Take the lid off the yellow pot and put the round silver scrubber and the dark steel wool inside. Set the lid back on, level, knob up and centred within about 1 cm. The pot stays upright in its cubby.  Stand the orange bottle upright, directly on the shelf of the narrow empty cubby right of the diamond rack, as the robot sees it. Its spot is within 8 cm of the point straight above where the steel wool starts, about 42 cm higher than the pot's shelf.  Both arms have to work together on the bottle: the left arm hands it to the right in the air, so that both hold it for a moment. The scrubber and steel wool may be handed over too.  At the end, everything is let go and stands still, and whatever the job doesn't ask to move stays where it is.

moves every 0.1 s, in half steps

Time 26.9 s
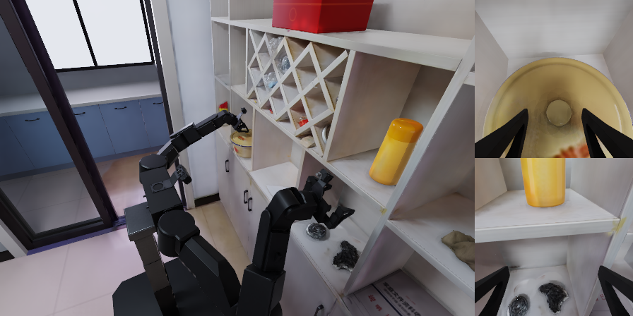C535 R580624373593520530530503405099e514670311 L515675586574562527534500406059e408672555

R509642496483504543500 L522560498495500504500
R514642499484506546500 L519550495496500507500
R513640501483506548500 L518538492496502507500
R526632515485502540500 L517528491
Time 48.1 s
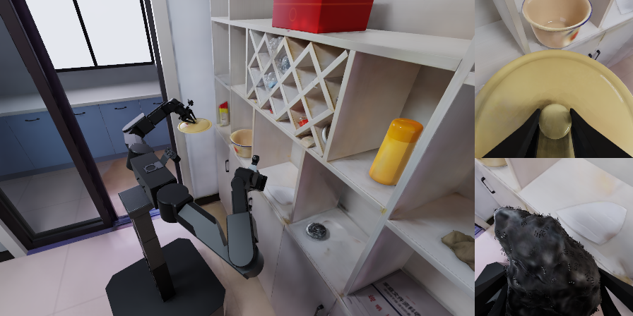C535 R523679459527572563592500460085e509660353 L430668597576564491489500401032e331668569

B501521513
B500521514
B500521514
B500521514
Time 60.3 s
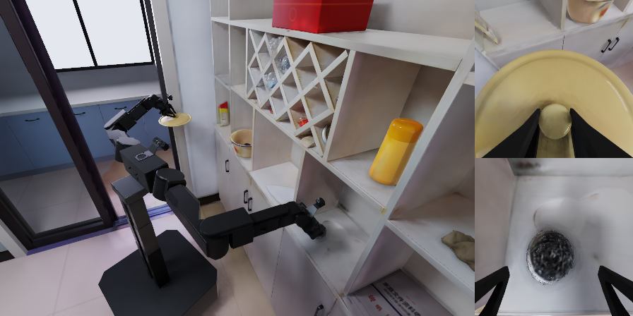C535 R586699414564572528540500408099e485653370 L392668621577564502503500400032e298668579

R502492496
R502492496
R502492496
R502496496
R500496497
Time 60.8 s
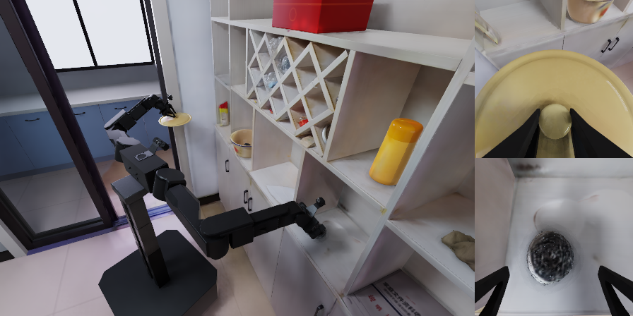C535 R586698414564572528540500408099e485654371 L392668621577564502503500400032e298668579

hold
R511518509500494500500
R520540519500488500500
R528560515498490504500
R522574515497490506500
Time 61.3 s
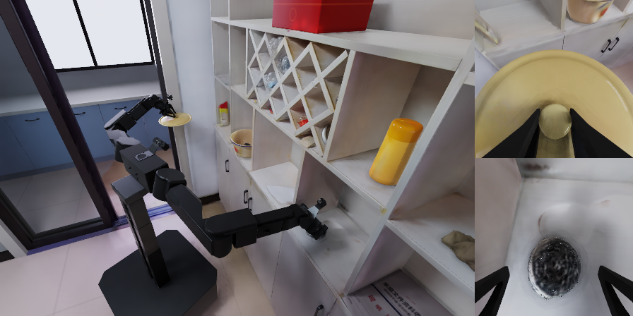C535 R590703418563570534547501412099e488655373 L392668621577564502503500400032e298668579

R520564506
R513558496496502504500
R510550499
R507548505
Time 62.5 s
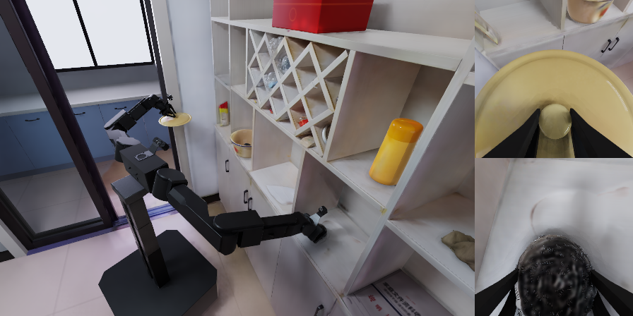C535 R593715419562571533547500412067e494658378 L392668621577564502503500400032e298668579

R500502503500500500483
R497502503501500501483
R493482501
R489462497
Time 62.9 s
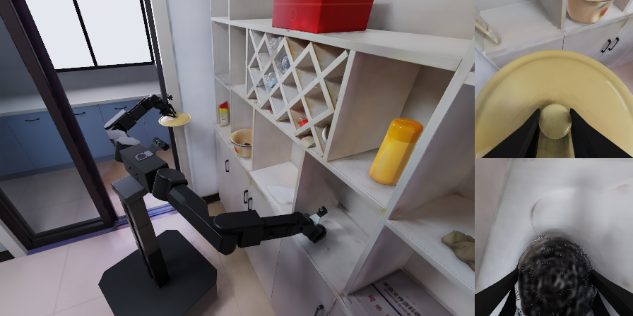C535 R593715419561573533547500412067e493657378 L392668621577564502503500400032e298668579

R486436494
R485418492
R492432488503500492490
R497460494502500493490
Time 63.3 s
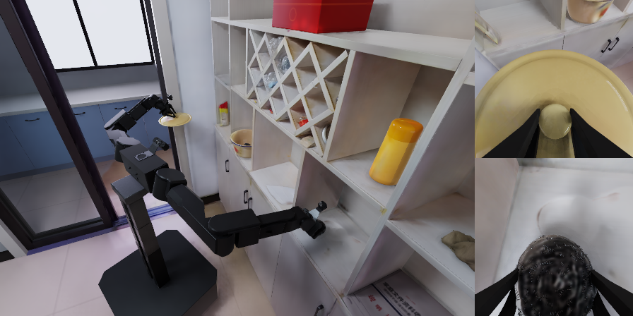C535 R590707418560573533547500412067e490656375 L392668621577564502503500400032e298668579

R499482499
R500482503
R501480501
R501482501
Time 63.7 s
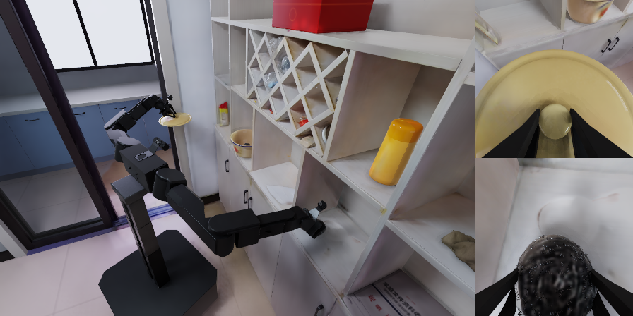C535 R590706418560573533548500412067e490656375 L392668621577564502503500400032e298668579

R500484500
R500490497
R502492496
R502496496
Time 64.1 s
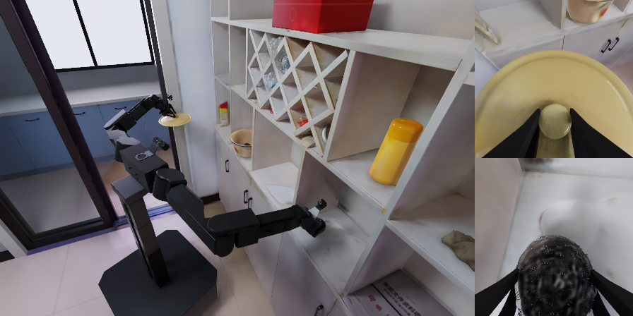C535 R590705418561572534548500412067e490656374 L392668621577564502503500400032e298668579

hold
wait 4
R476494492500492500490
R454488485501482499490
R415482467500472500490
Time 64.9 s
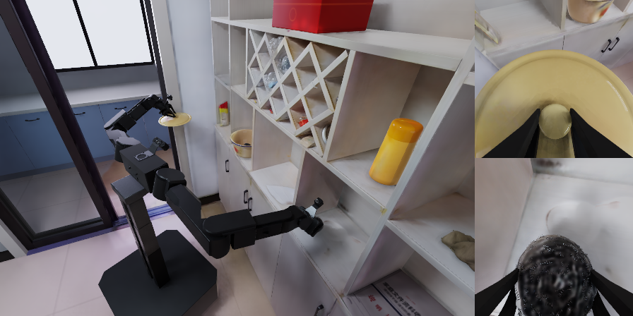C535 R584701417559570540557500418067e484653371 L391668621577564502503500400032e297668579

R388484459499462501490
R371486477499454501490
R368488499498450504490
R380498559497448506490
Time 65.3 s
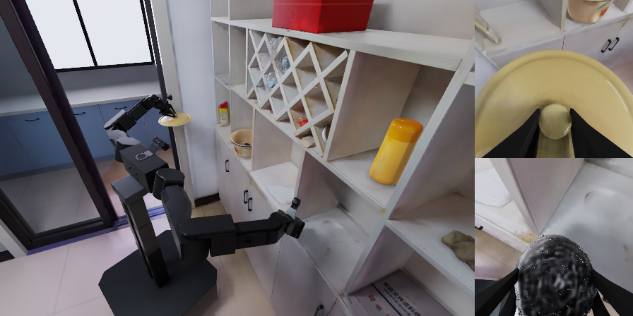C535 R562696413545570555578499438067e471646363 L391668621577564502503500400032e297668579

R400502595496454504490
R409506628496452504490e511492509
R418502641497452503490e529496517
R424508644496454504490
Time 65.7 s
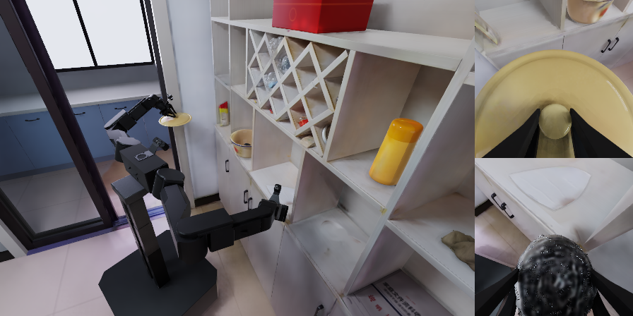C535 R544695433526573564593498465067e470645363 L392668621577564502502500400032e298668579

R424504650497454506490
R428494649500468503490
R431486646503484503490
R421482644501488504490
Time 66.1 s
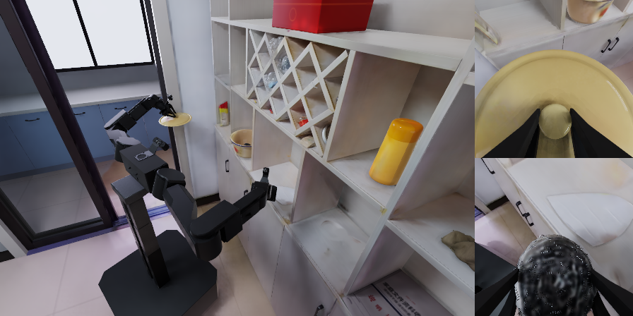C535 R535694455517574565597498476067e478649366 L392668621577564502503500400032e298668579

R421476647503488503490
R421472650504488502490
R422464648504488502490
R424462647503488500490
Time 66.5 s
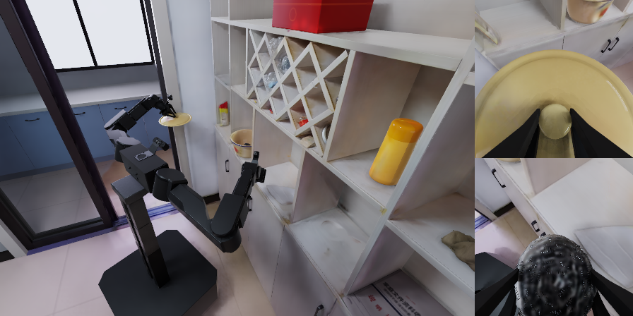C535 R523688484516575564597500475067e495660380 L392668621577564502503500400032e298668579

R429462644504490499490
R428462643506490500490
R430464639504492499490e583548657
R428464637503492500490e570528667
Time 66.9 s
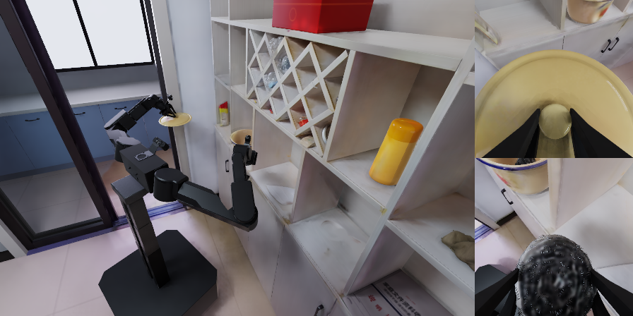C535 R514680511518574564597499474067e512669406 L392668621577564502503500400032e298668579

R424466641503490503490
R437464635501494499490
R441474634
R448478635e503444650
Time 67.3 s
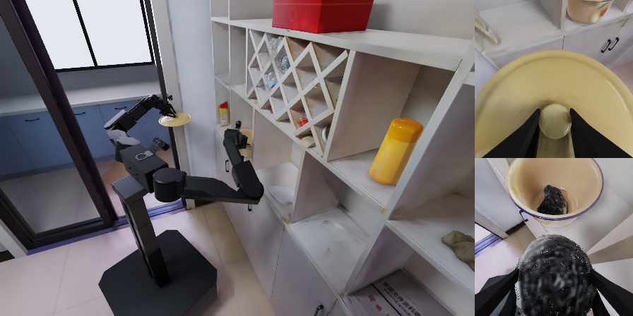C535 R501672537516572567597500477067e518667438 L392668621577564502503500400032e298668579

R454478638497500503490e489432644
R486490635489510502490
R510506641486518505490
R549528629481530509490
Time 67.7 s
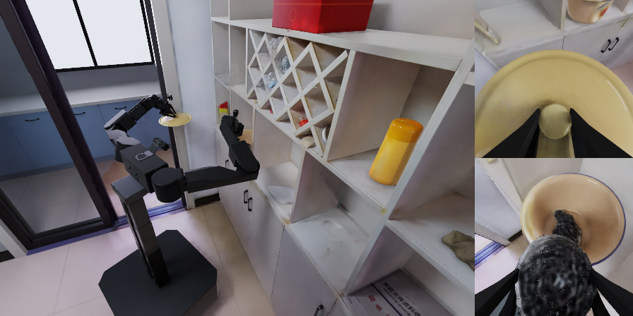C535 R499669563519576562595500470067e514656464 L392668621577564502503500400032e298668579

R575538613477536510490e453452611
R580538589478534509490e454454589
R575528572483530505490
R552524550488522505490
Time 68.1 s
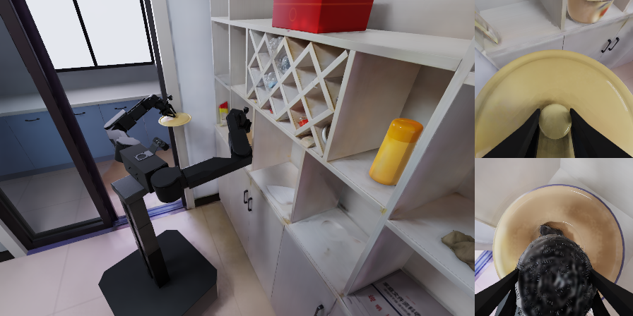C535 R512674579526584548588501452067e507649481 L392668621577564502503500400032e298668579

R534524537490516504490
R515514519494508503490e482484525
R504508510e488484511
R498504504
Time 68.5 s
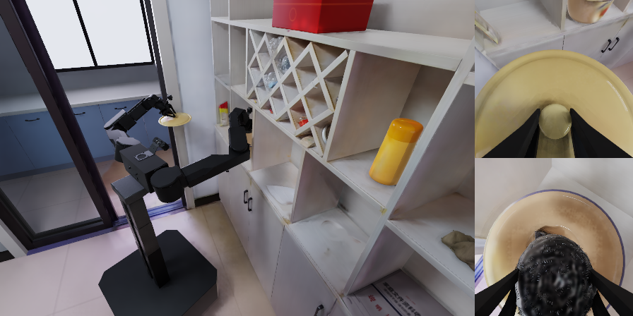C535 R515675582526585545585501447067e504647485 L391668621577564502503500400032e298668579

R498506504
R496510504
R496510504
R493508504
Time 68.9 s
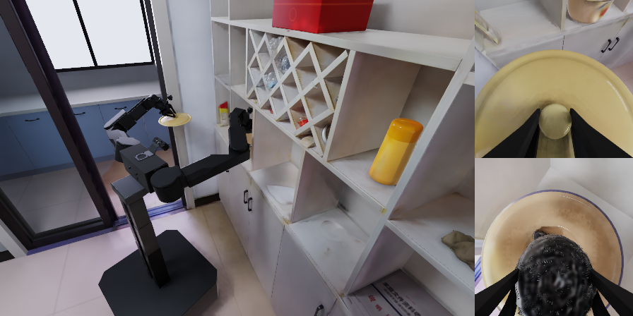C535 R516676582527585544585501447067e504647485 L391668621577564502503500400032e298668579

R493506504
R497504503
R499504501
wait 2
R508518509501500499490
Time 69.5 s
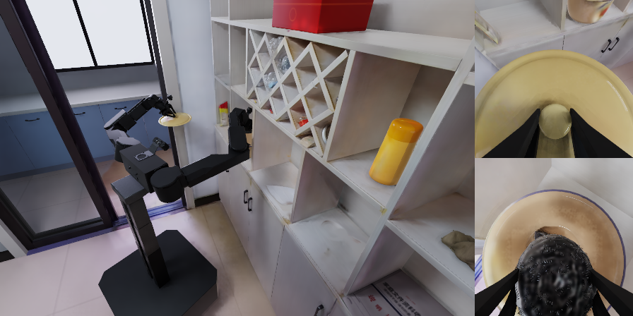C535 R515676583528585545585500447067e503647486 L391668621577564502503500400032e298668579

R518534516503500497490
R530562524503500497490
R539582527506500497490
R529586514494502505490
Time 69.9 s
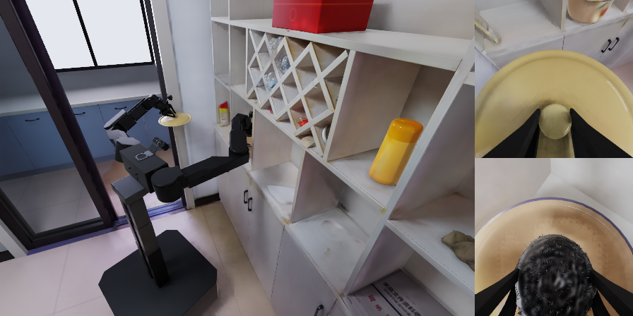C535 R521687588529583548586500449067e503653489 L391668621577564502503500400032e298668579

R515580502480504513490
R507558505486504508490
R503546506496502504490
R503542497
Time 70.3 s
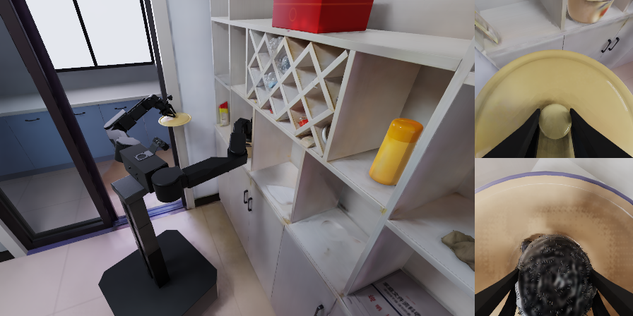C535 R521698589525587541585500448067e501657492 L391668621577564502503500400032e298668579

R505544493
R506524495499502501523
R503510494499500501523
R504502496500500500518
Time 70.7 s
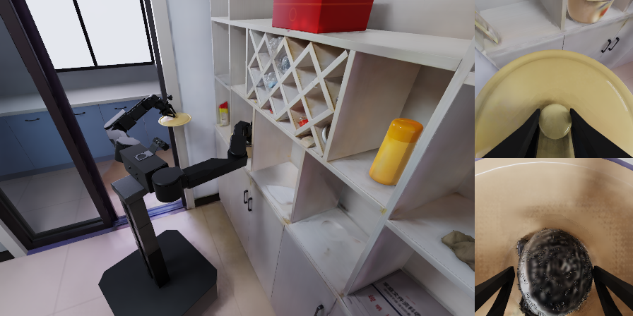C535 R521702589525588541585500448088e502660493 L391668621577564502503500400032e298668579

R504502496
R504502496
R504502496
hold
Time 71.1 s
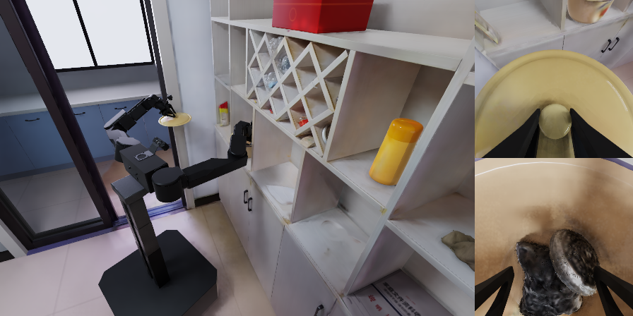C535 R521702589525588541585500448089e502660493 L391668621577564502503500400032e298668579

hold
hold
hold
hold
